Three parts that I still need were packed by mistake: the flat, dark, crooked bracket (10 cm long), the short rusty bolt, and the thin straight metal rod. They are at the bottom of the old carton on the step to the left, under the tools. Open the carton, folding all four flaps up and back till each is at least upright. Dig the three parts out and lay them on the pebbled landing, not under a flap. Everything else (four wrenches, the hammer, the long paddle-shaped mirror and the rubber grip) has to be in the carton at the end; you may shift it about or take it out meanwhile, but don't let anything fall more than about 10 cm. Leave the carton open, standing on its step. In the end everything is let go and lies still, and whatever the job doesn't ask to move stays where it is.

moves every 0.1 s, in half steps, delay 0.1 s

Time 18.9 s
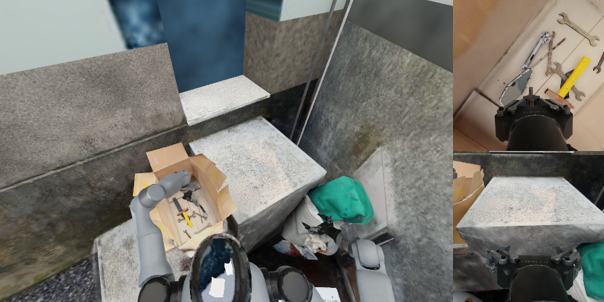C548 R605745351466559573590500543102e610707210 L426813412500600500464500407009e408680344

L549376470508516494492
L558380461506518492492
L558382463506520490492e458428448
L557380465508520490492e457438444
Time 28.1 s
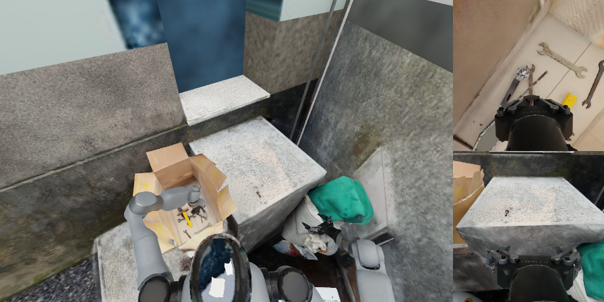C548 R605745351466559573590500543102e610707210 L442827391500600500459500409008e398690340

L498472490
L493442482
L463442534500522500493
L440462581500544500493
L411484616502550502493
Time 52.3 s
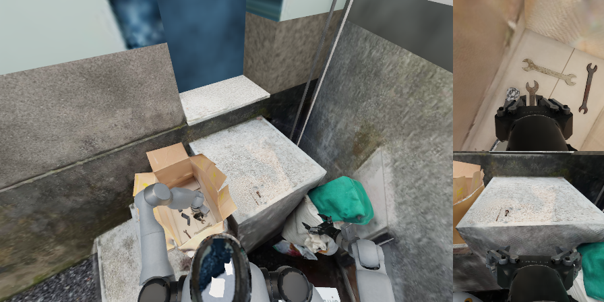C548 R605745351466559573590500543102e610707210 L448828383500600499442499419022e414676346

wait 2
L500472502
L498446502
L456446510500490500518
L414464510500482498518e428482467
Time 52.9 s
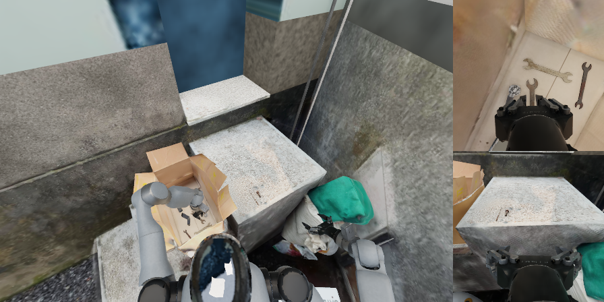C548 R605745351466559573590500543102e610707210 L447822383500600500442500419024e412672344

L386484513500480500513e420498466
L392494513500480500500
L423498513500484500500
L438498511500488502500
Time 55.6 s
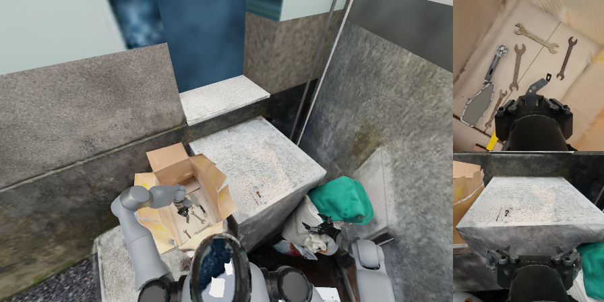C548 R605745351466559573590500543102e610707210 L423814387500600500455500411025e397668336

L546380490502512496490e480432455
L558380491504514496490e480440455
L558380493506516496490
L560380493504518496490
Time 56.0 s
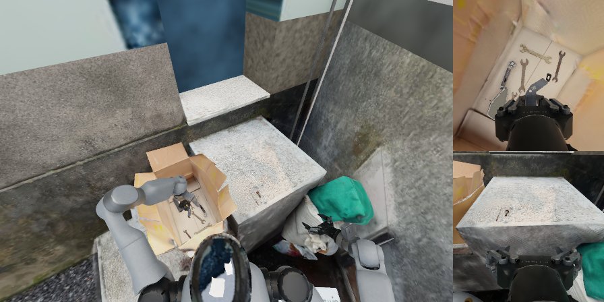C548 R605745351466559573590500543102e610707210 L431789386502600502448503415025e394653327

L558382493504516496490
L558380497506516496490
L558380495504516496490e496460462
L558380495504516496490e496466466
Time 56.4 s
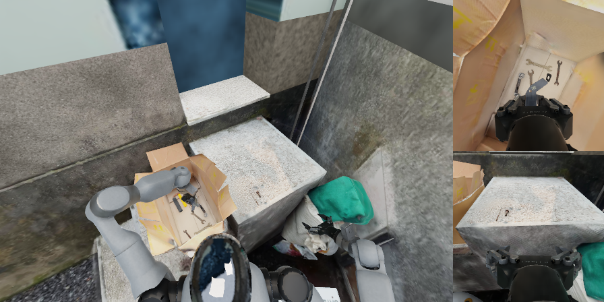C548 R605745351466559573590500543102e610707210 L443765384505600503438506422025e394642319

L560380497506516494490
L566384499506516496490
L574390501506516496490
L588402504506518496490
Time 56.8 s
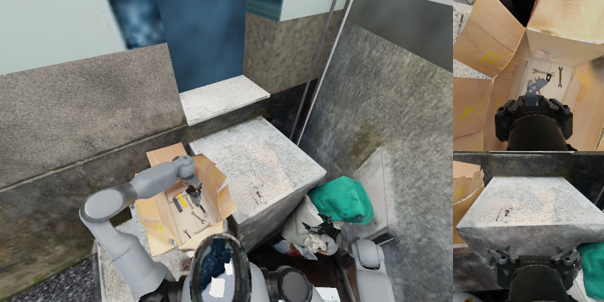C548 R605745351466559573590500543102e610707210 L456742383509599505430510429025e396635314

L596410506506518496490
L610428507506520496490
L617440511508518494490
L625464510506518494490
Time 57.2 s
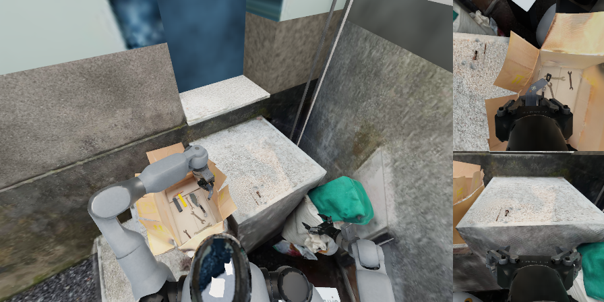C548 R605745351466559573590500543102e610707210 L477725383513599507422515440025e406630315

L627478510506518496490
L631494510504518496490
L631500512504518496490e574524551
L623530515504516496490e567540557
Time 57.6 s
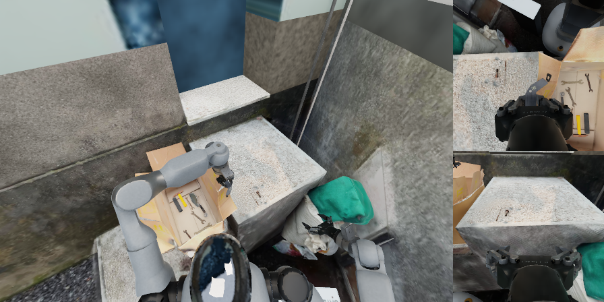C548 R605745351466559573590500543102e610707210 L503722385517598508415519451025e422630322

L617552513504514494490
L585586510504510496490
L558606509504508498490
L528628507500506500490e509584560
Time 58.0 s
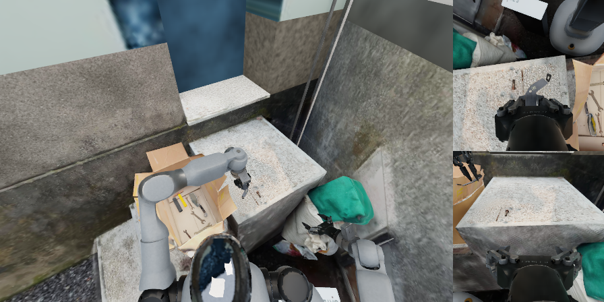C548 R605745351466559573590500543102e610707210 L524734388522597509411524460025e434638333

L516634501e497598562
L516616495498502498490
L516596497
L510572500e501560528
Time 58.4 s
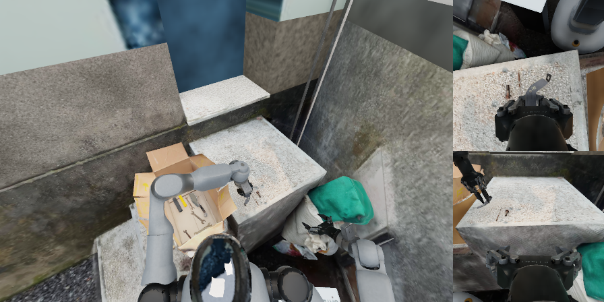C548 R605745351466559573590500543102e610707210 L529758389522597509410524463025e436654342

L504554502e493562526
L508522502498500498514
L502504504500500498513
L500498504502500498511
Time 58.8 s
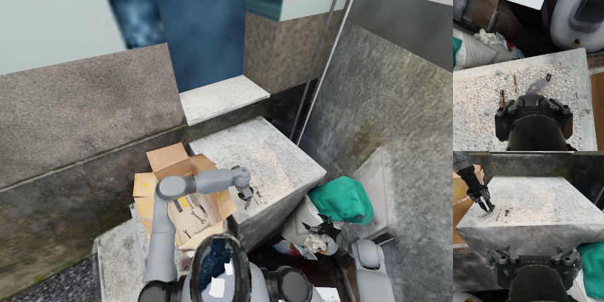C548 R605745351466559573590500543102e610707210 L530768388522597508410523463030e436663346

Le492512504
Le494512504
hold
hold
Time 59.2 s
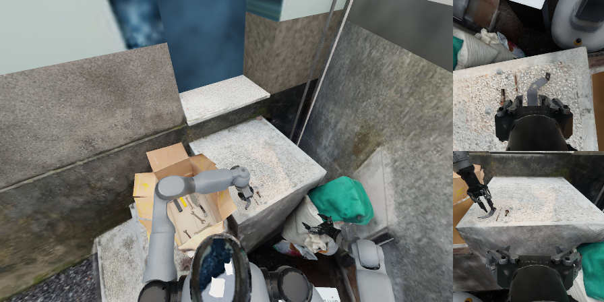C548 R605745351466559573590500543102e610707210 L530767389523597509410524463037e435663346

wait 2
L494472498
L488444497
L494408502500500500518
L498394502500500500518e483476489
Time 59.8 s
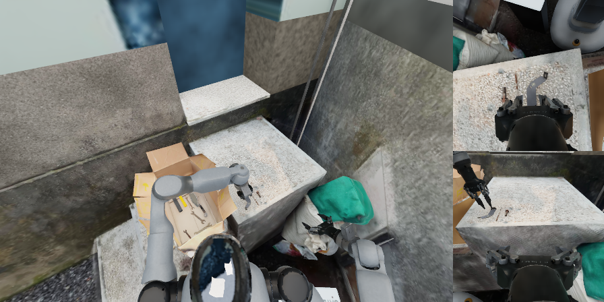C548 R605745351466559573590500543102e610707210 L528760388522597508410524463039e433661345

L502410508502500498513e486488493
L502436508
L502472502
L502486504
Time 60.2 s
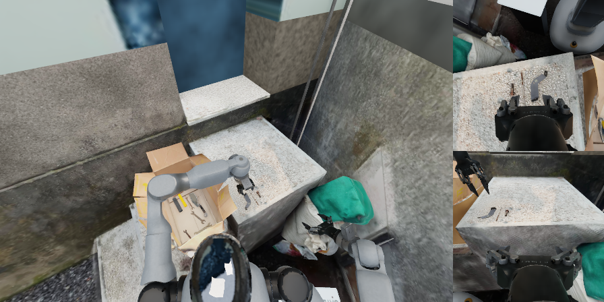C548 R605745351466559573590500543102e610707210 L528745389522597509410524463054e431657344

hold
hold
hold
hold
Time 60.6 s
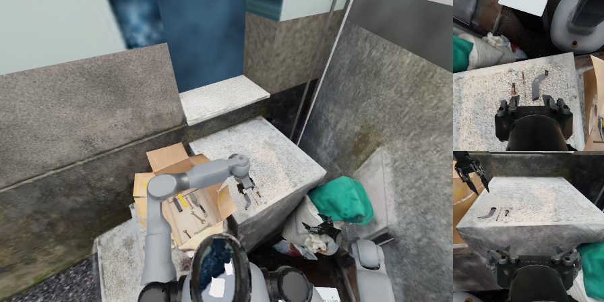C548 R605745351466559573590500543102e610707210 L528744389522597509410524463054e431657343

hold
hold
hold
hold
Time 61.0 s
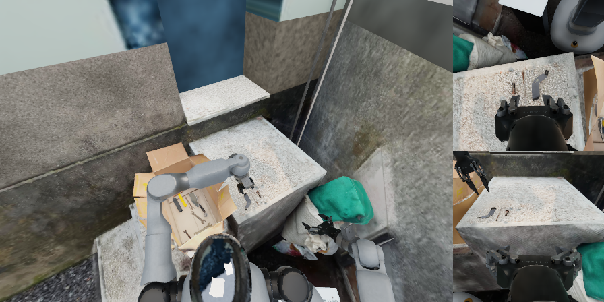C548 R605745351466559573590500543102e610707210 L528744389523597509410524463054e431657343

hold
hold
hold
hold
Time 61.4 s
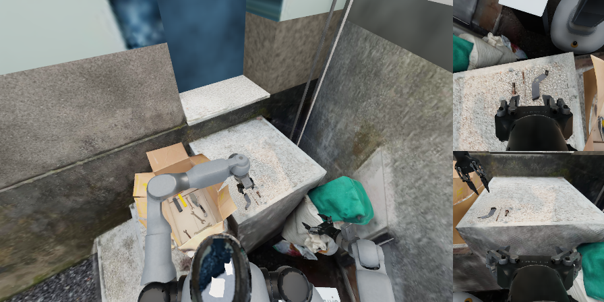C548 R605745351466559573590500543102e610707210 L528744389523597509410524463054e431657343

done
